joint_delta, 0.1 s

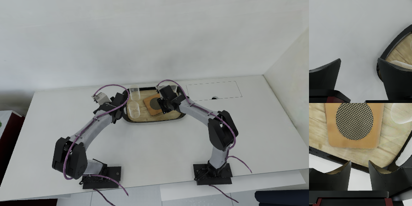R joints 36 108 79 -30 7 6, 368 -64 93, 49 21 -85, 45 -89 4, 40. L joints -23 84 60 -47 -44 -61, 311 281 141, 50 54 -68, 72 -69 -1, 87. Camera -105 34 962, 51 -3 -86, -3 -100 1

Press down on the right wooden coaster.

R511545466565492536501 L500500500500500500501
